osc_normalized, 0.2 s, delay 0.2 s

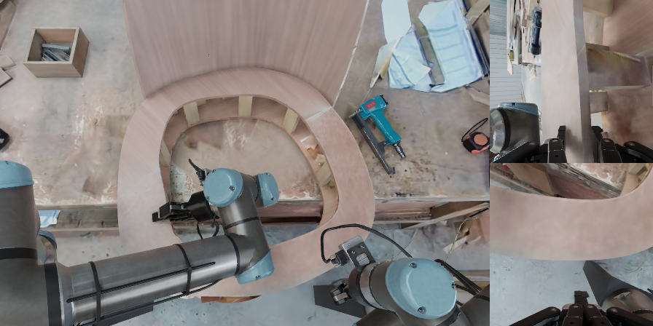R 64 -262 241, -1 0 -100, 40 -91 0, 0. L 242 178 156, -10 87 -48, 4 -48 -88, 32. Camera 80 -16 999, 34 -3 -94, -3 -100 2

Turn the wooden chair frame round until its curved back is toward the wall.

[0.000, 0.000, 0.000, 0.000, 0.000, 0.000, 1.00, 0.001, -0.001, -0.008, 0.000, 0.000, 0.000, 0.99]
